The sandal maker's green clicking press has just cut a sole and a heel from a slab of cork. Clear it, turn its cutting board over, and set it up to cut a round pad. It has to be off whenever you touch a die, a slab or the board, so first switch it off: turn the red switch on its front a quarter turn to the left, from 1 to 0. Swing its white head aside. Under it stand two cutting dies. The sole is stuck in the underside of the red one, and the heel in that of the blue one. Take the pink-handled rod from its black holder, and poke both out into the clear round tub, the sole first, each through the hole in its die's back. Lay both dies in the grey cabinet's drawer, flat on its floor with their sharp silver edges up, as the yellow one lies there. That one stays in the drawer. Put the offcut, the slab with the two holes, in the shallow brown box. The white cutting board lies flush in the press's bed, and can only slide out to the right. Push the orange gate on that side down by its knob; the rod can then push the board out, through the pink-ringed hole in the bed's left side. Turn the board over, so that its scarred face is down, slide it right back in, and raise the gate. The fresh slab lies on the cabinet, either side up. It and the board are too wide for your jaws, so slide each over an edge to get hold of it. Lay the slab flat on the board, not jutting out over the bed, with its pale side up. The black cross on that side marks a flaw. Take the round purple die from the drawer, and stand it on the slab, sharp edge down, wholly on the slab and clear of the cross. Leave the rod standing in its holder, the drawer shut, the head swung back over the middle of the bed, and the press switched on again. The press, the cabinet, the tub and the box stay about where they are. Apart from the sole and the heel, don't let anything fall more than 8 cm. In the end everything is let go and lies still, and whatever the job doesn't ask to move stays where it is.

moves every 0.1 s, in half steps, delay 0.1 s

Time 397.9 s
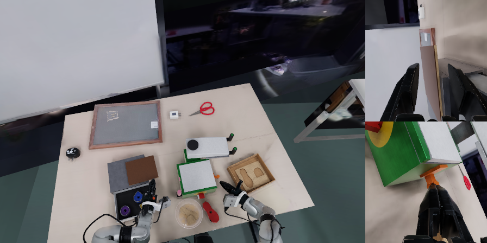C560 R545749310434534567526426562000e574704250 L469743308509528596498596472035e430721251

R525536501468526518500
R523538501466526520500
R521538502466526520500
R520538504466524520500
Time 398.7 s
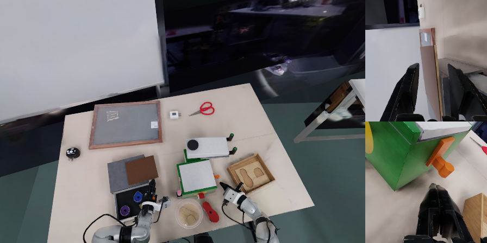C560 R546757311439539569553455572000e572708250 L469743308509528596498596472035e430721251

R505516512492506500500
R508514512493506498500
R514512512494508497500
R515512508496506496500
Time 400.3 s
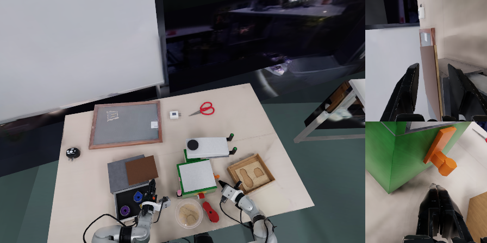C560 R545759313442542569556459572000e571709252 L469743308509528596498596472035e431721252

R491500508 L502504514490494501500
R481502517 L504508529480488502500
R478500520 L504512537482490500500
R482498519 L497518532487492501500
R489496512 L496514522493496501500
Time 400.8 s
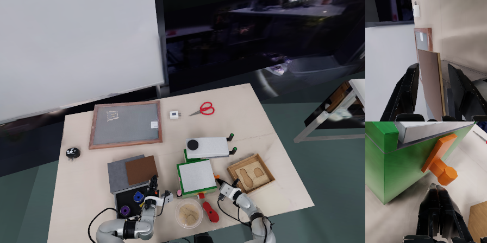C560 R543759316442543569555459572000e570709253 L470744313505536593499593464035e434720256

R490492507 L503506521
R490486504 L502504520
R490482501 L502504520
R489482502 L503502519
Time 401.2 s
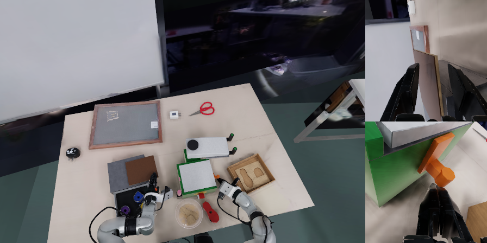C560 R543759317443544569556459572000e570708254 L469746316503538592498592462035e434720257

R489480502 L504500513e504508496
R489478502 L504498507e503510494
R490478504 L503492506
R489484502 L503490506
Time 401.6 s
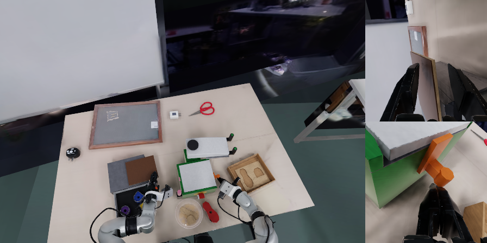C560 R543757317443544569556459572000e571706253 L469747318503539592498592461035e435721256

R489488502 L504494504
R489490502 L503494503501500499480
R489490502 L501496501503500500480
R489492502 L501496501503500500489
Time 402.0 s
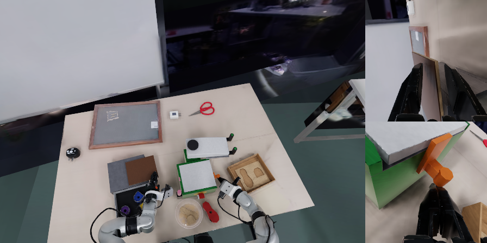C560 R543756317443544570556459572000e572705253 L469747318503538592499592462021e435721256

R489492502
R489492502
R490492504
R491492502
R491492502
R491494502
R491494502
R491494502
R491494502
R491494502
R491492502
R502502493 L500484500516500499485
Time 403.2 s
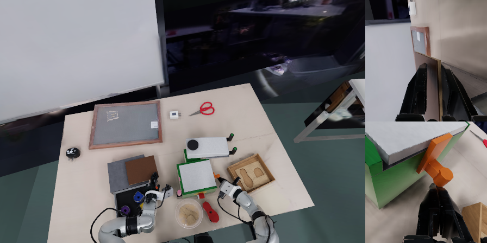C560 R543756317443544570556459572000e572706253 L470746318504537593499593463015e435722256

R512510484 L501470501533502497485
R533504465 L497458497536508498491
R555500453 L497452494530516497495
R550468444504494504532 L499434496526530496500
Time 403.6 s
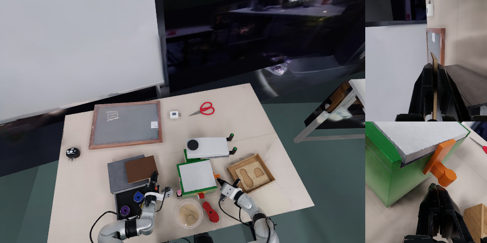C560 R544755314440540569555458572000e572706251 L470741318507521598498598479005e433722253

R530440443511486512532 L503420497523540493500
R502418452516478521523 L506426495516548491496
R494418457517476522505 L506430492513548491496
R479430465513474523500 L512436489510550491496
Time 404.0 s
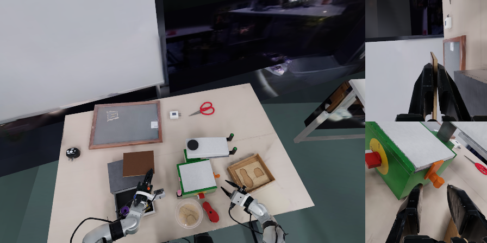C560 R546742305428527564550456575031e576702246 L468729318528508596496600493005e424712247

R475440472509474522500 L506442489509546492496
R464454478506472522500 L512458484506548492496
R458460484506472522500 L515466478506546492496
R454464488506472522500 L518478473506546495496
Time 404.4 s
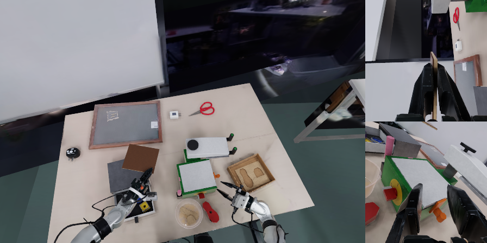C560 R538729301413510549540455580031e576702246 L470720316555501584498600500005e419702244

R454468488505472520500 L519486470507544496496
R452468489502470520500 L520492468507546499496
R451468490502470520500 L520498466506544500496
R449468492502470520500e479526519 L520502463506544500496e508518515
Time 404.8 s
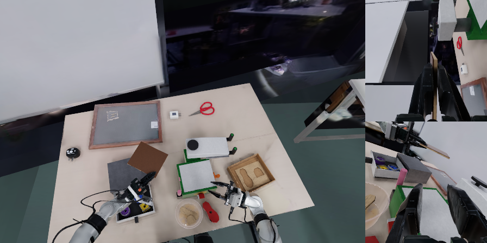C560 R527721298404494528528454584031e573705251 L474718310576497564500600505005e419700245

R447470492500470521500e476528521 L520502463506544500496e509522519
R473484497455476519500 L519498467507544499496
R496498504410480514500 L514496468507542499496
R507508505379482512500 L516498467506542500496
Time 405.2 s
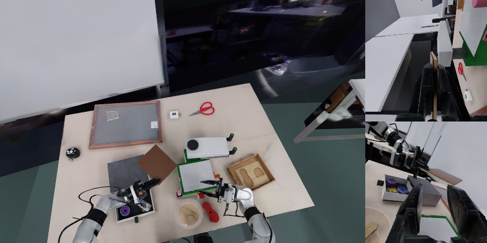C560 R518715296402482511517464592031e570707254 L480719303592495539501600510005e421704249

R503516500370480515500 L515500465506542500496
R503520497368480515500e513482485 L516502464503542500496
R504518496366478513500e508488490 L515502465503542500496
R504510496409486510500 L505500479547522504496
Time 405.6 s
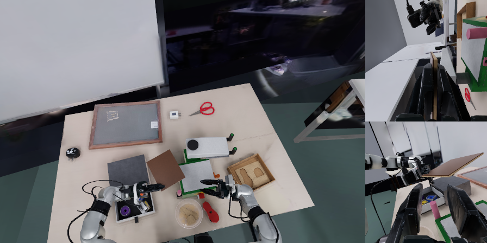C560 R518715297402482511505533594031e573701253 L484719296599495511503599514005e425705255

R506506497453494505500 L499498493590504505496
R510508499483502502500 L496490501625494501496
R510508502492502500500 L501478507637494500496
R510508502492502500500 L510476508595494498496
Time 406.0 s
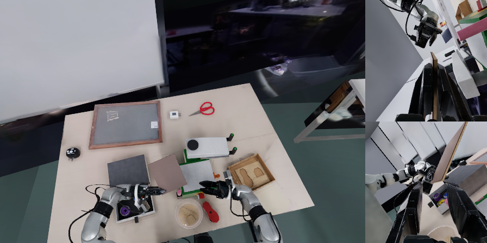C560 R518715296402482510498556583031e573701252 L485722293600497503500581559005e425707254

R508510500492502500500e504520486 L519476507547496495496
R493506501493502498500e502524487 L514478506513498494496
R479500503 L504484507503498494496
R471490504 L498486507
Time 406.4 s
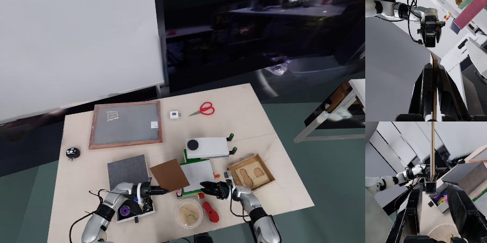C560 R518716297402483513500560580031e573703251 L487721294600496503500560580005e425710252

R480496499 L498486507
R483498499 L497488506
R483498499e496520498 L497488506
R480498499e494522497 L497488506
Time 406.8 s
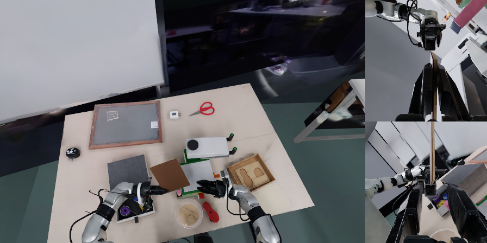C560 R515715297402483513500560580031e573704252 L487721294600496503500560580005e425710252

R482498500 L498492504
R482494500 L497496503
R483498499
R489498497
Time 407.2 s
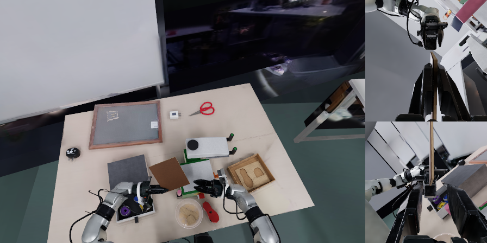C560 R512715298402483513501560580031e572707252 L487719294600494504501560580005e425709252

R494498497
R496498496
R497500497
R497500497
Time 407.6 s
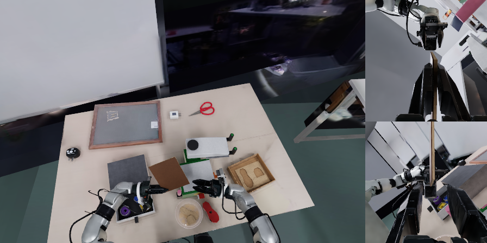C560 R511715298402483513500560580031e572707252 L487719295600494504501560580005e425709252

hold
hold
R480496502502502496500
R466492507502502490500
R469490504503502492500
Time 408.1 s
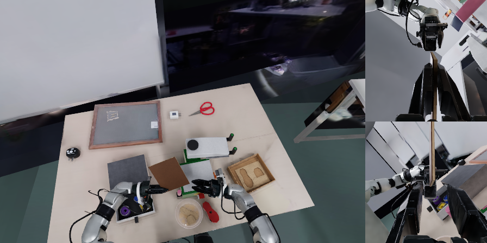C560 R509715298402485513502559581031e572707252 L487719295600494504501560580005e425709252

R471492504
R473496506
R473496506e488518508
R483498502e491518502
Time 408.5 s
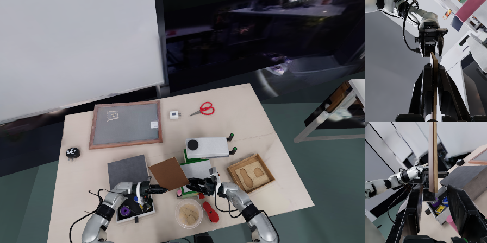C560 R503713299402487514504558581031e571707254 L487719295600494504501560580005e425709252

R487498501
R487496504
R484498503
R483496502
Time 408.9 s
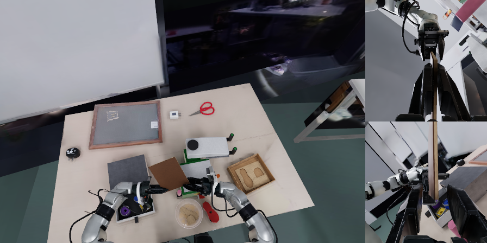C560 R501713299402488514504559581031e569709255 L487719295600494504501560580005e425709252

R483498502
R486498502
R492500500e493512501
R497502500e496512498
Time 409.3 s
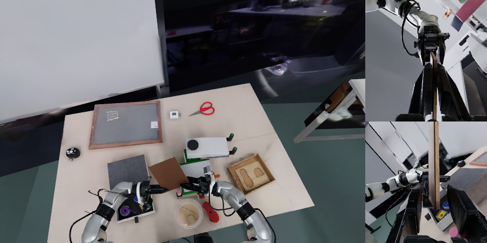C560 R498712300402487514504558581031e568710256 L487719295600494504501560580005e425709252

hold
hold
R500500500499500499469
R500500500499500499469
